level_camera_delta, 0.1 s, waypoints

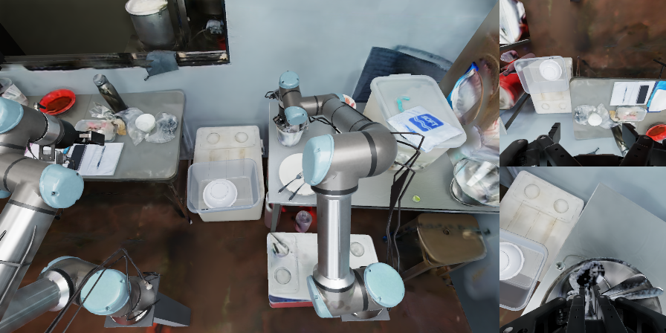R 157 964 870, 7 98 17, 89 -14 43, 14. L -498 630 504, -3 88 48, -100 -3 -2, 88. Camera 1054, -1 84 55, 100 2 0

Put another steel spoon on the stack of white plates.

R500501501500500500486
